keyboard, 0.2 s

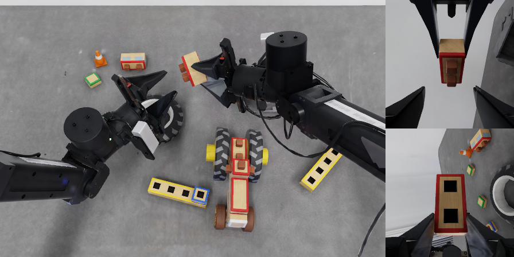R 17 508 426, -82 34 47, 29 94 -17, 31. L -45 523 410, 69 -10 72, 30 94 -16, 53. Camera 716, 1 86 51, 100 -1 0

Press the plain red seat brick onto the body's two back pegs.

R> x31 L> d6 r1 w6
